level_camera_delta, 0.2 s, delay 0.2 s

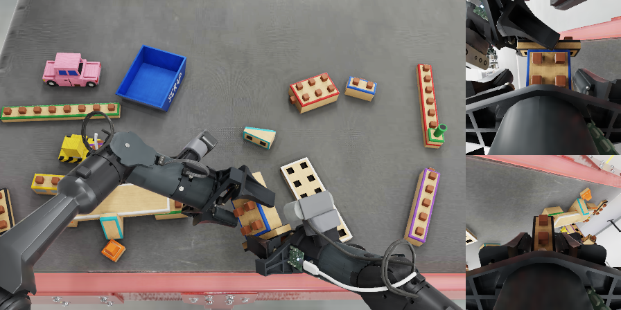R 78 696 213, -62 65 44, -78 -45 -43, 31. L 46 669 253, 87 47 -17, -48 88 0, 85. Camera 840, 3 88 47, 100 -3 0

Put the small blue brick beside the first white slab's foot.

R501503508502503500469 L501506525506488503501
